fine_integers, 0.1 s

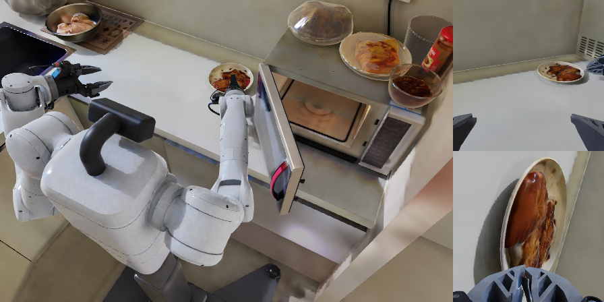R 642 53 55, 76 40 -51, 41 30 86, 3. L 357 411 191, 89 -35 -28, -37 -93 -1, 79. Camera -205 -362 951, 52 28 -81, 47 -88 0
64212,5273,5526,11321,20415,11162,343,35696,41148,19109,23135,-4549,17323,7878

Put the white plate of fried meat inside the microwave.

63655,6112,4946,11920,20268,10871,600,35696,41149,19109,23135,-4549,17323,7880
